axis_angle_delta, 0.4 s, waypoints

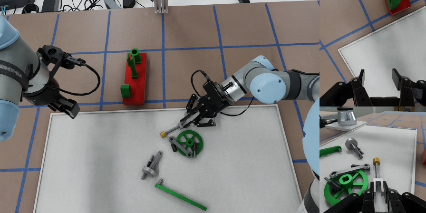R 450 -74 30, -38 78 -50, 90 43 -1, 21. L 429 273 218, 0 0 -100, -42 -91 0, 57. Camera 176 -4 792, 41 2 -91, -2 -100 -4

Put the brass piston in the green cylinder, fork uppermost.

right position: 0.2 0.0 3.1; rotation: 0.20 -0.98 0.05 0.2; gripper: 0.0
left position: 0.0 0.0 0.0; gripper: 5.7
